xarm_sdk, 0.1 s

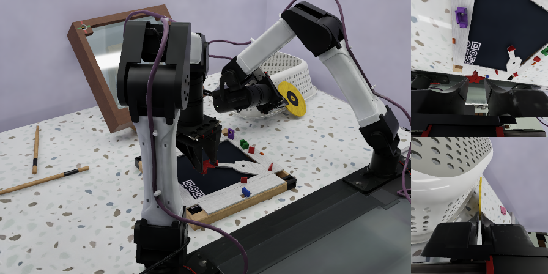R 358 -312 55, 29 -93 -25, -61 -38 70, 4. L 174 98 103, 1 -2 -100, 28 -96 3, 40. Camera -515 570 654, 71 -49 -51, -57 -82 0
right.set_servo_cartesian([358.2, -311.6, 55.4, 109.7, -42.2, 3.7])
right.set_gripper_position(43)
left.set_servo_cartesian([174.1, 98.4, 102.9, 178.4, -0.4, 16.1])
left.set_gripper_position(393)

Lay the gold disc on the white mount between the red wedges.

right.set_servo_cartesian([355.1, -307.9, 59.6, 112.2, -43.7, 2.6])
right.set_gripper_position(0)
left.set_servo_cartesian([173.9, 98.6, 102.7, 178.5, -0.4, 16.1])
left.set_gripper_position(0)
